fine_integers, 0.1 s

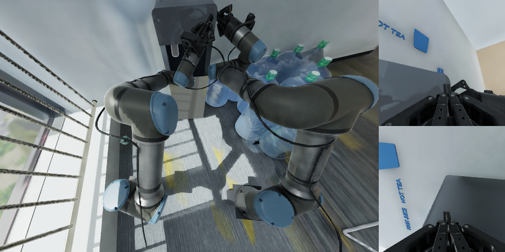R 822 -82 850, 79 58 20, 23 4 -97, 0. L 726 -50 862, 70 -44 56, -53 -85 -1, 0. Camera 53 -8 1061, 48 7 -87, 7 -100 -4
82173,-8231,84999,-12980,5755,-8710,0,72611,-4974,86215,12328,-3589,23268,42

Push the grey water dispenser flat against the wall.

82189,-8255,84991,-12987,5744,-8700,1,72979,-4952,86010,12366,-3583,23247,11
